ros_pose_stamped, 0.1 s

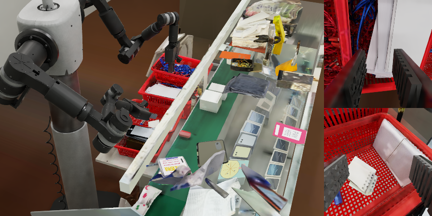R 416 44 144, 60 55 -58, 71 -71 6, 60. L 481 331 229, -3 -17 -99, -17 -97 17, 24. Camera 697 -1509 1366, -11 79 -60, 99 14 0
right_pose: {position: {x: 0.4157, y: 0.0439, z: 0.1441}, orientation: {x: -0.816, y: -0.353, z: -0.432, w: 0.149}}
right_gripper: {position: 0.0601}
left_pose: {position: {x: 0.4810, y: 0.3313, z: 0.2286}, orientation: {x: 0.993, y: -0.084, z: -0.005, w: 0.086}}
left_gripper: {position: 0.0243}

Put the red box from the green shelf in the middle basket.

right_pose: {position: {x: 0.4497, y: 0.0029, z: 0.1455}, orientation: {x: -0.848, y: -0.206, z: -0.480, w: 0.087}}
right_gripper: {position: 0.0600}
left_pose: {position: {x: 0.4811, y: 0.3314, z: 0.2288}, orientation: {x: 0.993, y: -0.084, z: -0.006, w: 0.086}}
left_gripper: {position: 0.0231}
